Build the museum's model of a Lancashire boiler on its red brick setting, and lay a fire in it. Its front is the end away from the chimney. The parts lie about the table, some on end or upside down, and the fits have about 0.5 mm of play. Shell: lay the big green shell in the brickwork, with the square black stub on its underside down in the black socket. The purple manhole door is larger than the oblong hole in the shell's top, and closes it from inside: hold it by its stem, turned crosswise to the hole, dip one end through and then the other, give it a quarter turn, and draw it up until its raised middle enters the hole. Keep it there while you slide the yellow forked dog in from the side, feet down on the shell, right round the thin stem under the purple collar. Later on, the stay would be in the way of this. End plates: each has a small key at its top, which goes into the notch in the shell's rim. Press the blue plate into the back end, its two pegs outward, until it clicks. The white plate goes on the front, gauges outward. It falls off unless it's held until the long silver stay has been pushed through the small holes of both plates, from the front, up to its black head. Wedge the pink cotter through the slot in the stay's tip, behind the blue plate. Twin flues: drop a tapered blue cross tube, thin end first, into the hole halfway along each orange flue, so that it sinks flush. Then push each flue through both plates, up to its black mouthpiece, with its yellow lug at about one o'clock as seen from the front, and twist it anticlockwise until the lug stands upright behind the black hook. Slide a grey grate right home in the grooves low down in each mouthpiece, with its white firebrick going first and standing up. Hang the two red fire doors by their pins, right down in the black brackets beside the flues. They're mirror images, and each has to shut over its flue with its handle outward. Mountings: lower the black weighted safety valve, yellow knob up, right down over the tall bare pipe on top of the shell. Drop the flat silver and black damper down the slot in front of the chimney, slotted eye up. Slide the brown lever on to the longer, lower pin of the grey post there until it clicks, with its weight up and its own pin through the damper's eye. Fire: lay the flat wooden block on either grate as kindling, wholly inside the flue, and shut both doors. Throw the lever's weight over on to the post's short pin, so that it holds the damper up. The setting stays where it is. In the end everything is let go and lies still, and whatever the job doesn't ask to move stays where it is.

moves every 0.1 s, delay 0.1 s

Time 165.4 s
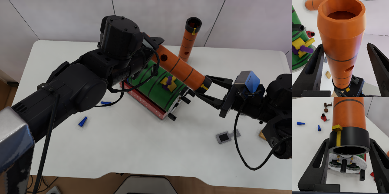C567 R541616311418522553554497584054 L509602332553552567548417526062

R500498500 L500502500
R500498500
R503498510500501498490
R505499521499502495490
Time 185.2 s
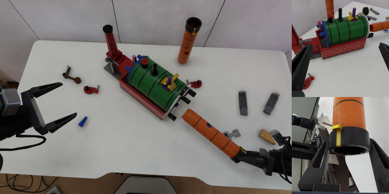C567 R577661269407524527534585540054 L452612300585514551552500414097

R490499506
R490501506
R491501506
R492501505
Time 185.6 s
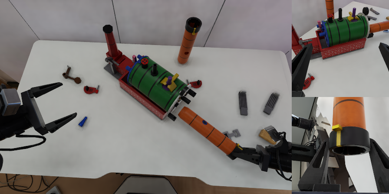C567 R574661271407526526535585540054 L452612300585514551552500414097

R495500503
R495500503
R494501505
R493501505
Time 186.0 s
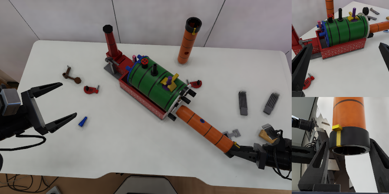C567 R572661273407526526535585540054 L452612300585514551552500414097

R494500504
R497500502
hold
hold
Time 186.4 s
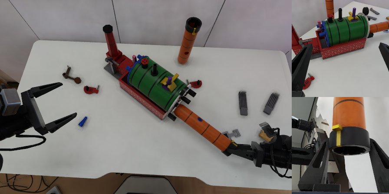C567 R571661274407526526535585540054 L452612300585514551552500414097

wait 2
R497501502
R496500503499499500490
R494500504
R494500505
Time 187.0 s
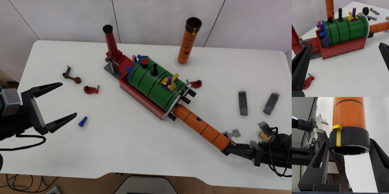C567 R570661274407526525535585540054 L452612300585514551552500414097

R496500504
R495499504
R495499505
R494499505
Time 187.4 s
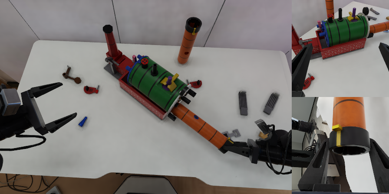C567 R568661277407526525535585539054 L452612300585514551552500414097

R496500503
R495500503
R495500504
R494500505
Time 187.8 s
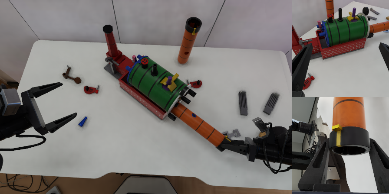C567 R566661278407526525534585539054 L452612300585514551552500414097

R494501504
R494501505
R494500505
R494500505
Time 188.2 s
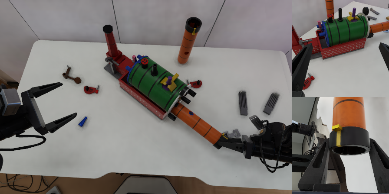C567 R564661280407526525534585539054 L452612300585514551552500414097

R494501505
R495501504
R495500504
R495500504
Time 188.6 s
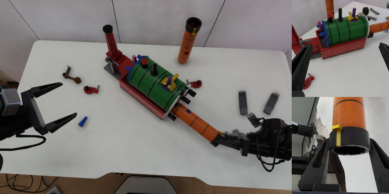C567 R562661282407526525534585540054 L452612300585514551552500414097

R494501505
R494501505
R494500505
R495500504
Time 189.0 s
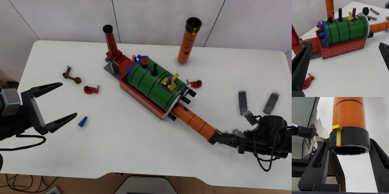C567 R560661283407526525534585539054 L452612300585514551552500414097

R495501504
R495501505
R494501505
R494501505
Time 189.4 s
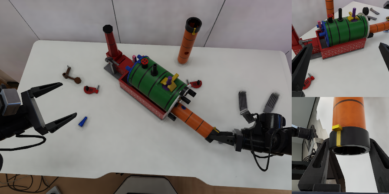C567 R558661285407526525534585539054 L452612300585514551552500414097

R494501505
R494501505
R496501504
R496501504
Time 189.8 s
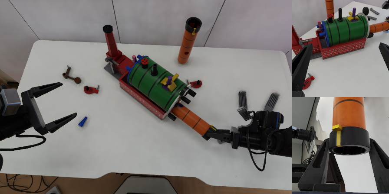C567 R555661287407526525534585539054 L452612300585514551552500414097

R495501505
R493501505
R493501505
R494502505
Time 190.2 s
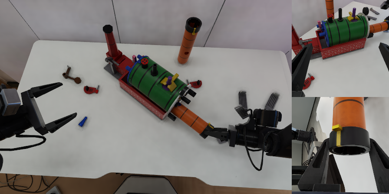C567 R553661289407526525534585539054 L452612300585514551552500414097

R494502505
R495501505
R495501505
R494501505
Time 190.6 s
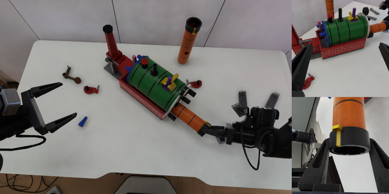C567 R552661291407526525534585539054 L452612300585514551552500414097

R494501506
R494501506
R494501506
R494501506
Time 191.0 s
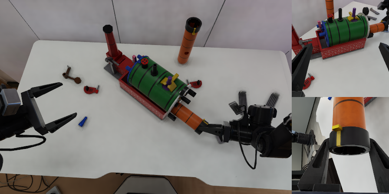C567 R549661292407526525534585539054 L452612300585514551552500414097

R495501505
R494501505
R493500506
R493501507
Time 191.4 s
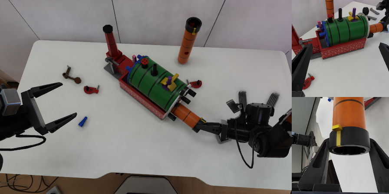C567 R548661294407526525534585539054 L452612300585514551552500414097

R493501507
R493501507
R493500507
R494500506
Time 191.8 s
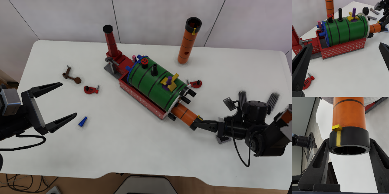C567 R545661296407526525534585539054 L452612300585514551552500414097

R494500506
R494501506
R493501507
R493500507
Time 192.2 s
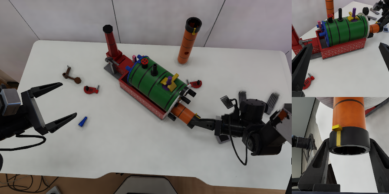C567 R544661297407526525534585539054 L452612300585514551552500414097

R493500507
R493500507
R494500506
R494500506
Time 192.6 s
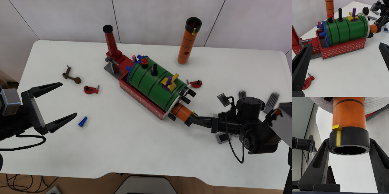C567 R541661299407526525534585539054 L452612300585514551552500414097

R493501507
R493500507
R493500507
R493500507
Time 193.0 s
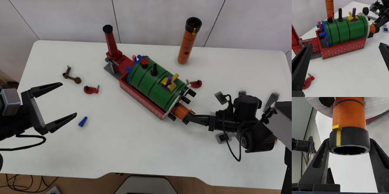C567 R539661301407526525534585539054 L452612300585514551552500414097

R492500508
R494500506
R494500506
R493500507
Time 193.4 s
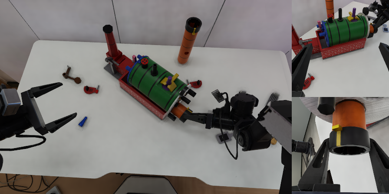C567 R537661303407526525534585539054 L452612300585514551552500414097

R492500508
R493500507
R493500507
R493500507
